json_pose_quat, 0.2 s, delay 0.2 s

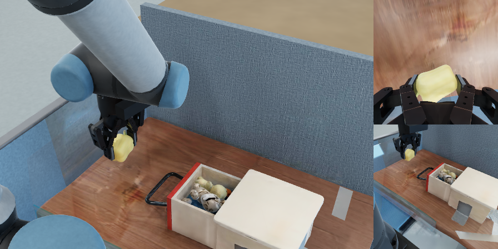R 383 211 60, 0 0 -100, -98 19 0, 54. Camera -243 -324 717, 69 41 -59, 51 -86 0
{"arm": {"position": [0.383, 0.211, 0.060], "rotation": [0.000, -0.635, 0.773, -0.001], "gripper": 0.054}}

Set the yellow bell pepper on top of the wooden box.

{"arm": {"position": [0.364, 0.068, 0.118], "rotation": [-0.001, -0.634, 0.773, -0.001], "gripper": 0.015}}
